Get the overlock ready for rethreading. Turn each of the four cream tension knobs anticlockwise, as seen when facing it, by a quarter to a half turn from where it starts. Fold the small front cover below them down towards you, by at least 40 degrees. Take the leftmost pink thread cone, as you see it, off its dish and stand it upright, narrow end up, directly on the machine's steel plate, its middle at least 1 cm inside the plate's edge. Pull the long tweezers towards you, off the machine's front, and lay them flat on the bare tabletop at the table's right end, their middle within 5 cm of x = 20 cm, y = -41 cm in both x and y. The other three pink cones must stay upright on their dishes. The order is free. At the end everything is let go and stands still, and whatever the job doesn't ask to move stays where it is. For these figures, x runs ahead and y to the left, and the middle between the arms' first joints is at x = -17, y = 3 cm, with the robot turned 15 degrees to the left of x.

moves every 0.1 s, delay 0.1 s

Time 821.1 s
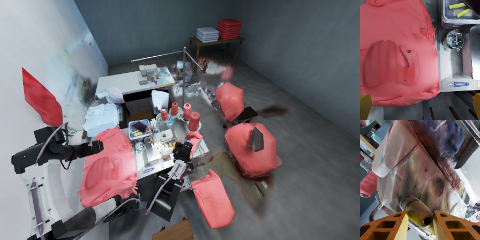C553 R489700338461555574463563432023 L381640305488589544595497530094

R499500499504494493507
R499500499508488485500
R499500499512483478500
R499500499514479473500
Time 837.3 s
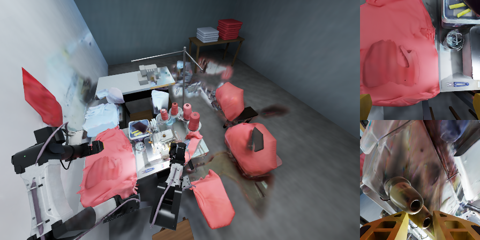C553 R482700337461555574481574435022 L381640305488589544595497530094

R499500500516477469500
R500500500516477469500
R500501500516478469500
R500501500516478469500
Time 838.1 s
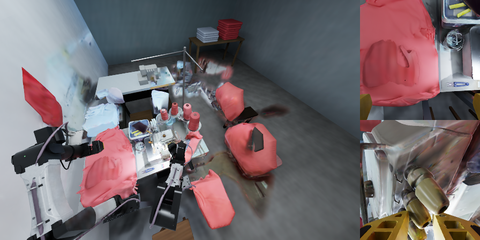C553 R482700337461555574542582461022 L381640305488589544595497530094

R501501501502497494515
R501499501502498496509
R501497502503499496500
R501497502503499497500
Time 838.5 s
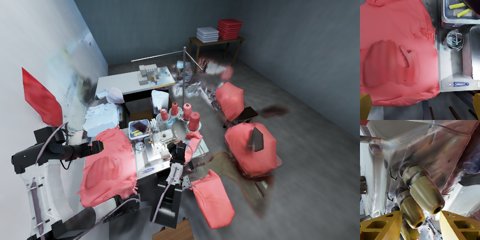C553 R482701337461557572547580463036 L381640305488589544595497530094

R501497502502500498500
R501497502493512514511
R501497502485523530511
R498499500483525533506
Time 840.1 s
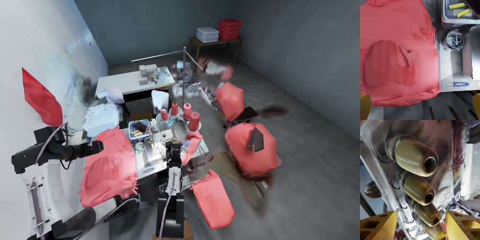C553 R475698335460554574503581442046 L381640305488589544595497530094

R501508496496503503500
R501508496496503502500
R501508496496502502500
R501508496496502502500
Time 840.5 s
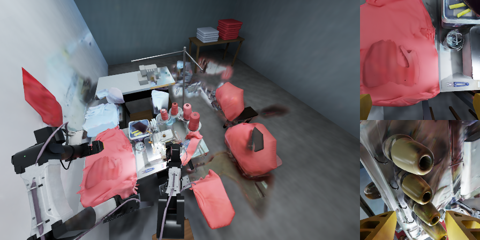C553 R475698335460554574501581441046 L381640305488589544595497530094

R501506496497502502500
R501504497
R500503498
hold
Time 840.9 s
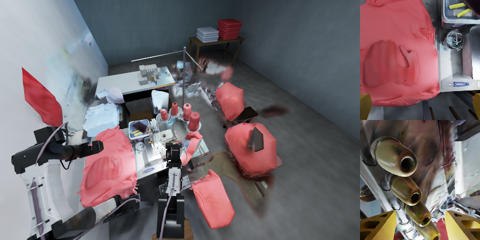C553 R475700334461556573499579439046 L381640305488589544595497530094

hold
R500500500498503505495
R500500500495507510495
R500500500490514519494
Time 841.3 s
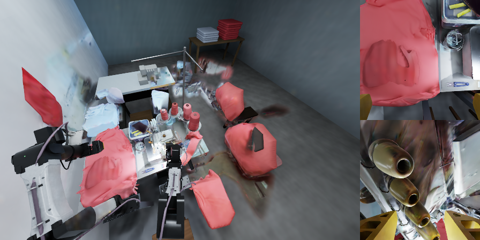C553 R475700334461556573496578438043 L381640305488589544595497530094

R499499501486519527500
R500499501489516522500
R500499501493510514500
R500499501497505507495
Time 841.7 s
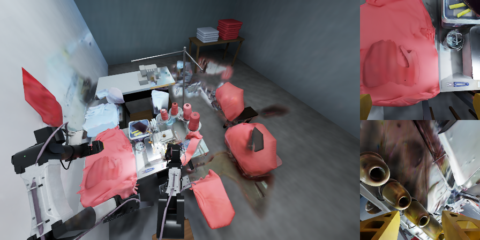C553 R475700334461556573471568433039 L381640305488589544595497530094

R500499501499502504495
R500499501499501502494
R499499501500500501494
R499498501501500500494
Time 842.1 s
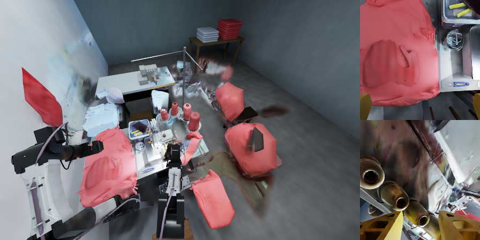C553 R475700334461556573466565432032 L381640305488589544595497530094

R500498501501500500494
R500498501501500500494
R500499500500500500494
R500500500500500500494
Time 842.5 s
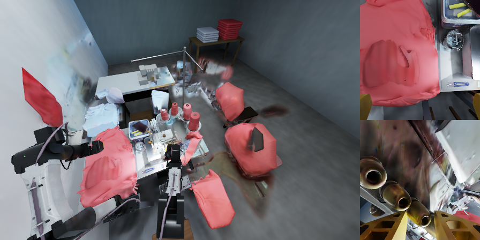C553 R475700334461555574466565433024 L381640305488589544595497530094

R499501500499500500494
R499501499499499500494
R500499500500500500495
R499499500500499500495
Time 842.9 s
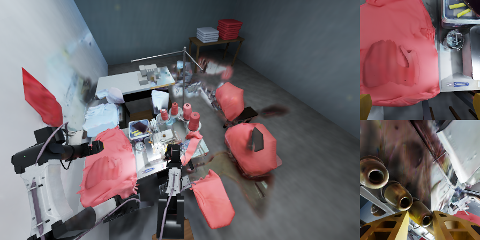C553 R475700334461555574466566433022 L381640305488589544595497530094

R499500500504494492507
R499500500508488484500
R499500500512483477500
R500500500514480473500
R500500500515478471500
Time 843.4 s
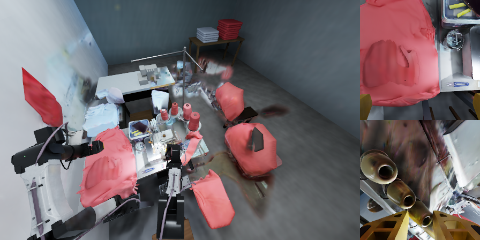C553 R475700334461555574479573435022 L381640305488589544595497530094

R500500500515478470500
R499500500516477469500
R500500500516477469500
R500500501516478469500
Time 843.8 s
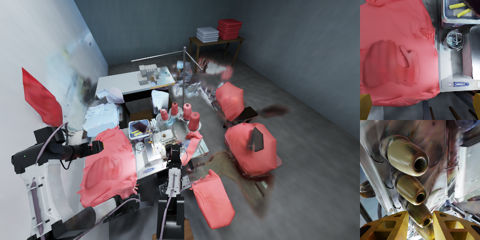C553 R475700334461555574512582445022 L381640305488589544595497530094

R500500501516478469500
R500500501515478470500
R500500501515478470500
R500500501512483477500
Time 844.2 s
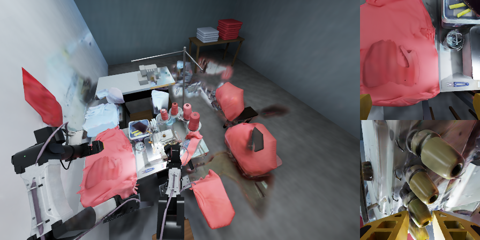C553 R475700334461555574544581462022 L381640305488589544595497530094

R500500501508489485500
R501500501504494491500
R501500501502497495500
R501500502502498496500
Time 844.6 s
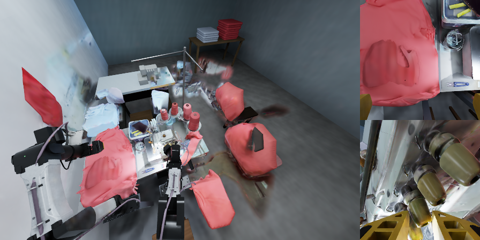C553 R475700334461555574558577473021 L381640305488589544595497530094

R501500502501499497500
hold
R500500501500500499517
R500500501500500499517
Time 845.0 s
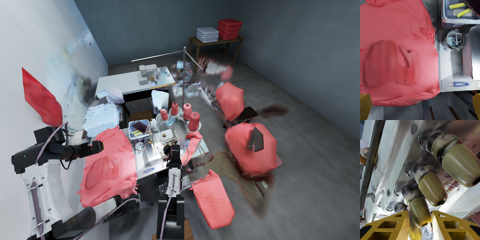C553 R475700334461556574560576475024 L381640305488589544595497530094

R500498502501500500510
R500496502
R500496502
R500496502
R500497502498504506500
R501497502495509512500
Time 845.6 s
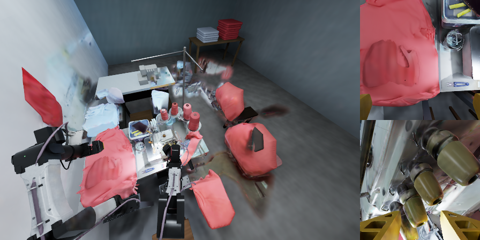C553 R475701334461557573561575474037 L381640305488589544595497530094

R501497502486522529500
R501497502478533544500
R501498502472541555500
R500498501469545560500
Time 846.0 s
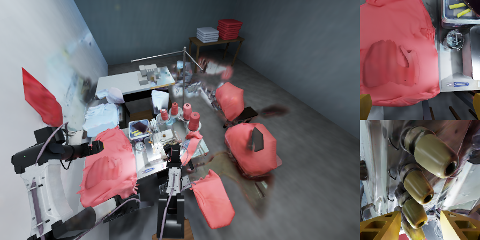C553 R475701334461557573533582454037 L381640305488589544595497530094

R500497501475537551500
R501497502481529540500
R501499501488518525495
R500499500493511515495
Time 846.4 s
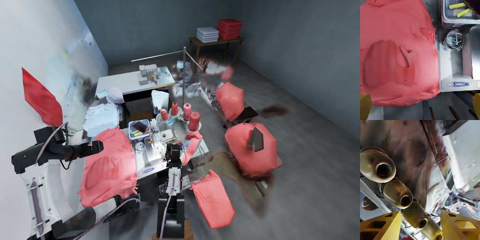C553 R475700334461556573478571433036 L381640305488589544595497530094

R500499500496506508494
R500500500497504505494
R501500500498503503494
R501500500499502502494
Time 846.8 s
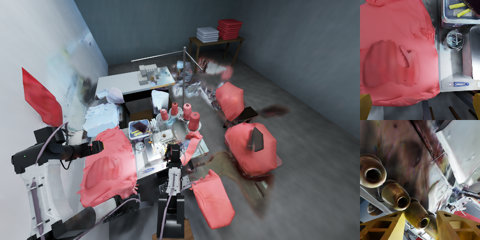C553 R475700334461556573468566432028 L381640305488589544595497530094

R500501500499501502494
R500502499499500501494
R500501499499500500494
R499500499500500500495
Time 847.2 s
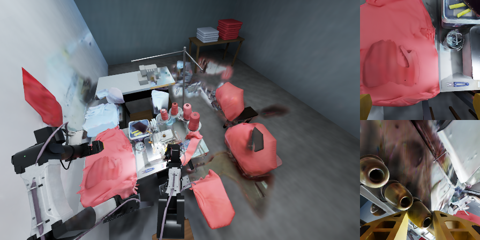C553 R475700335461555574466566433023 L381640305488589544595497530094

R499501499499500500495
R500502499503494492507
R500502499507488484500
R500501499512483477500
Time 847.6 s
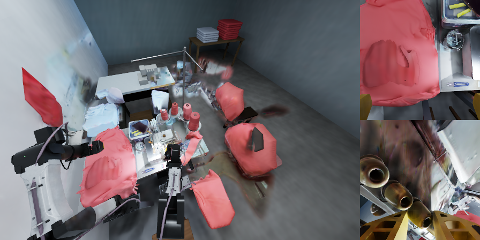C553 R475700334461555574468567433023 L381640305488589544595497530094

R500500499514480473500
R500500499515478471500
R499501499515477470500
R499501500516477470500
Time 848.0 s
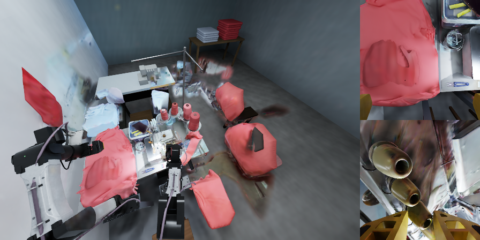C553 R475700334461555574495579438023 L381640305488589544595497530094

R500501500516477470500
R500501500516477469500
R500501500516477469500
R500501500516478469500
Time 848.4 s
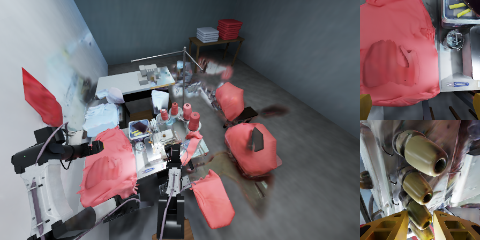C553 R475700334461555574529583453023 L381640305488589544595497530094

R500500500516478470500
R501500500512484477500
R501500500508490485500
R501500500504494491517
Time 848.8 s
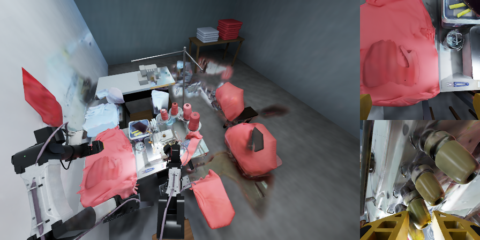C553 R475700334461556573555578470021 L381640305488589544595497530094

R501501500502496495517
R501500501502498496509
R501498502503498497500
R501498502502499498500
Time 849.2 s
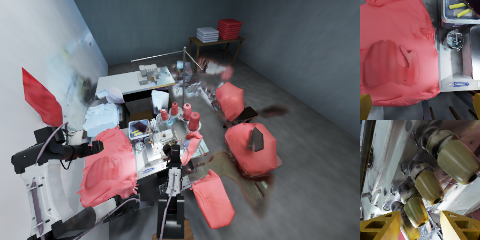C553 R475700334461557573560576473037 L381640305488589544595497530094

R501498502
R500498502492513517510
R500498502482527535510
R498499500481528537505
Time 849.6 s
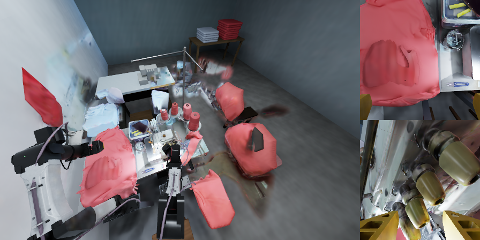C553 R475700334461556573555578470044 L381640305488589544595497530094

R495500498484524532500
R492501496487519525500
R491503494489516521500
R494505494491512515500
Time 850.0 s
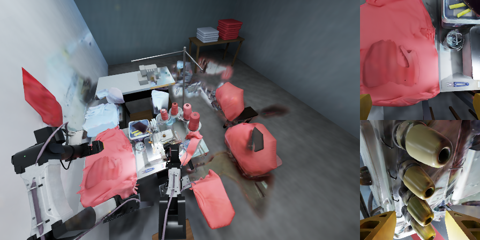C553 R473699334460555573522583449046 L381640305488589544595497530094

R496508493492510512500
R495509492492509510500
R495509492494507508500
R495508492494507507500
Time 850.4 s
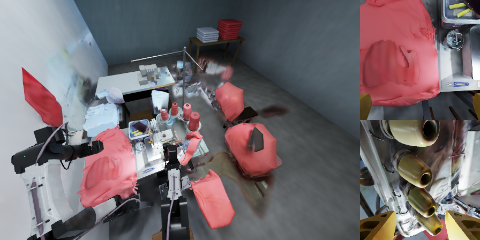C553 R471699333460554574509582444046 L381640305488589544595497530094

R495509491493507507500
R496508491494506506500
R499510492494506505500
R501511493495504503500
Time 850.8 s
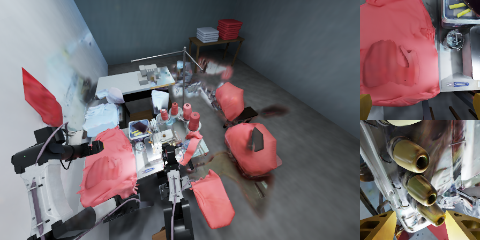C553 R469698333460553574502582442046 L381640305488589544595497530094

R501512494495503502500
R501512494495502501500
R501511494496502501500
R501510494496502501500
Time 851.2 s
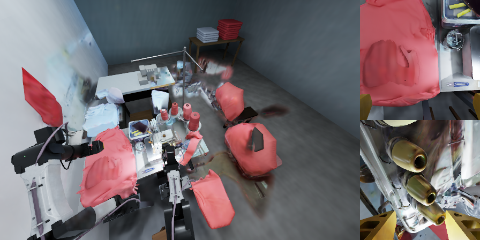C553 R469698332460554574500581442046 L381640305488589544595497530094

R501508495497501501500
R500504497
R500503498
R500502499
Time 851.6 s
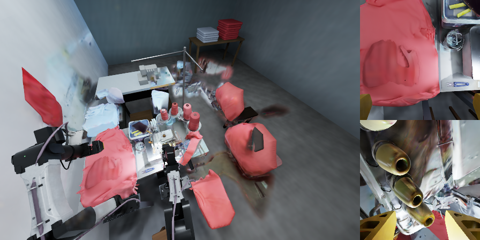C553 R469700331461555573499580439046 L381640305488589544595497530094

hold
hold
hold
R500500499497504505495
R500501499495508510495
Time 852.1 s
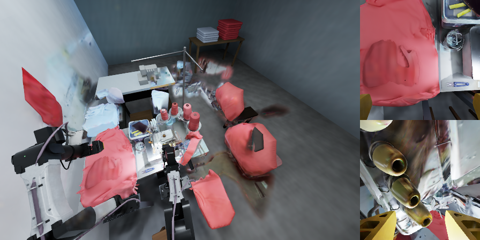C553 R469700331461556573498579439046 L381640305488589544595497530094

R500501499491513518494
R500501500488517523500
R500499501491513518500
R500499501495509511500
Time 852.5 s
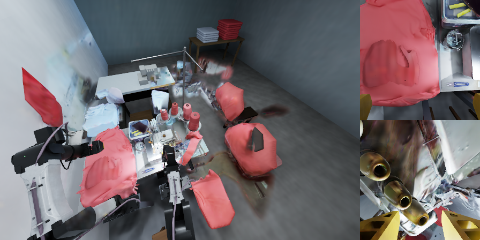C553 R469701330461556573479572434040 L381640305488589544595497530094

R500499501498504506495
R500499501499502503495
R500498501500501501494
R500498502500501501494
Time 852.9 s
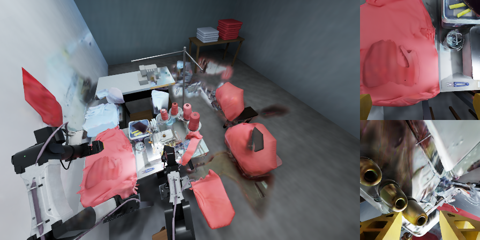C553 R469701330461556573471568432035 L381640305488589544595497530094

R500498502501500501494
R500498501501500500494
R500500500500500500494
R500500500500500500494
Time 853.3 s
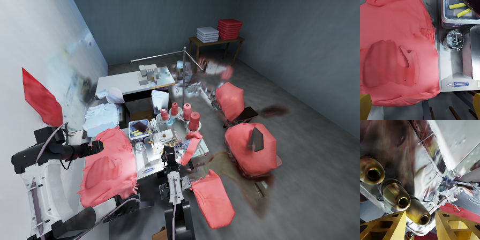C553 R469700331461555574470568433026 L381640305488589544595497530094

R500501500499500500494
R500501499499500500494
R500501499499500500494
R500501499499500500495
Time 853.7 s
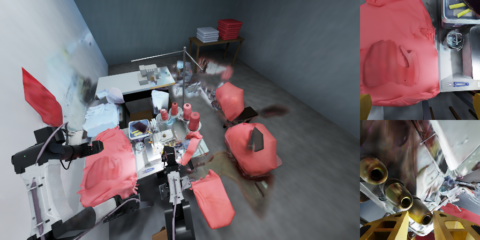C553 R469700331461554574470569434022 L381640305488589544595497530094

R500501499499500500495
R500501499503494492507
R500501499507489484500
R500500500511483477500
R500500500514480473500
